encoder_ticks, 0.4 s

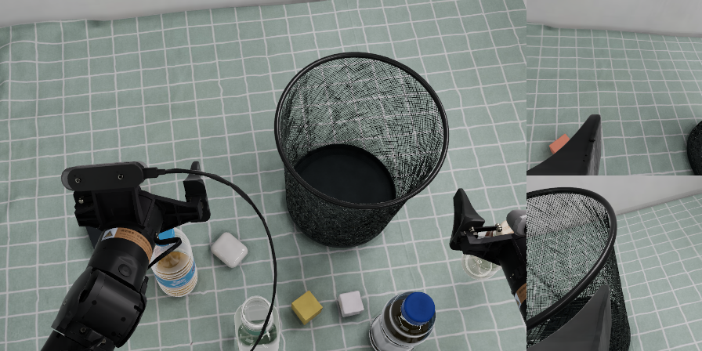R joints 10 43 -36 -32 22 50, 281 -281 279, 92 -5 -38, -13 -97 -19, 100. L joints -35 72 -71 30 40 -46, 355 142 320, 83 -18 -53, -13 -98 14, 100. Camera 16 52 1055, 40 -5 -91, -13 -99 0
2160,2535,1636,1678,2303,2616,100,1644,2868,1242,2392,2500,1521,100

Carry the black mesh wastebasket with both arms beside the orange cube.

2184,2629,1570,1601,2282,2731,100,1580,2988,1138,2453,2519,1423,100
